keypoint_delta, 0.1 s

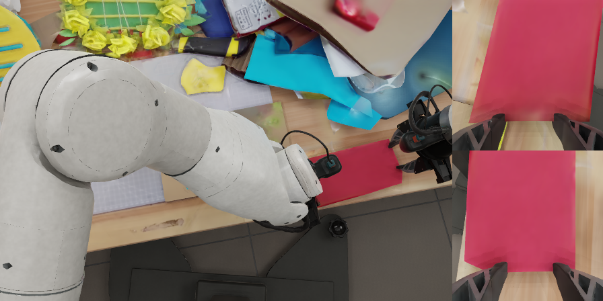R 321 864 193, -30 95 -9, -27 1 96, 40. L 131 863 136, 29 95 12, 41 -1 -91, 40. Camera 893, -1 97 23, 100 1 0

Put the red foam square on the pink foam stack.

R485498494496498503498498494 L489497498499498504503498496
